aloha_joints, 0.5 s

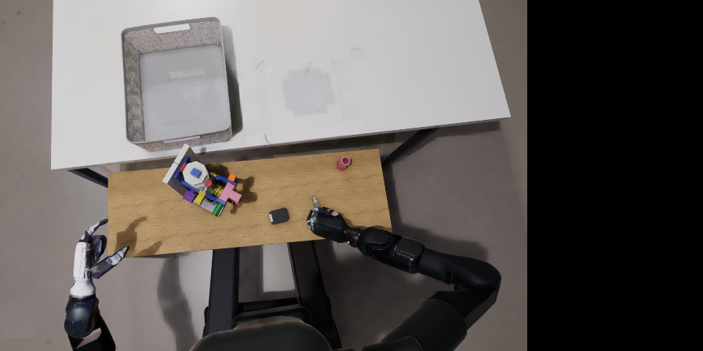R joints -22 -55 70 -11 -115 6 -9, 330 -201 -57, 50 3 -87, -10 99 -3, 29, tips -55 89 160, -59 138 172, -48 91 112, -66 101 104, -85 106 97. L joints 12 28 22 -16 -26 -6 -24, 322 307 183, 40 -91 8, 85 40 34, 67, tips -5 81 163, -6 166 169, 13 109 112, 26 107 111, 47 108 113. Camera 208 -24 1061, 22 -3 -97, -16 -99 -1
[0.208, 0.485, 0.388, -0.286, -0.453, -0.101, -0.413, 0.72, -0.005, 0.081, 0.163, -0.006, 0.166, 0.169, 0.013, 0.109, 0.112, 0.026, 0.107, 0.111, 0.047, 0.108, 0.113, -0.381, -0.961, 1.230, -0.201, -2.002, 0.112, -0.164, 0.31, -0.055, 0.089, 0.160, -0.059, 0.138, 0.172, -0.048, 0.091, 0.112, -0.066, 0.101, 0.104, -0.085, 0.106, 0.097]

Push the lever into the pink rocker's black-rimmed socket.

[0.208, 0.485, 0.388, -0.286, -0.453, -0.101, -0.413, 0.77, -0.005, 0.081, 0.164, -0.006, 0.165, 0.170, 0.013, 0.109, 0.112, 0.026, 0.107, 0.111, 0.047, 0.108, 0.113, -0.382, -0.959, 1.230, -0.199, -1.999, 0.109, -0.165, 0.00, -0.054, 0.093, 0.158, -0.058, 0.129, 0.170, -0.048, 0.091, 0.112, -0.066, 0.101, 0.104, -0.085, 0.106, 0.097]
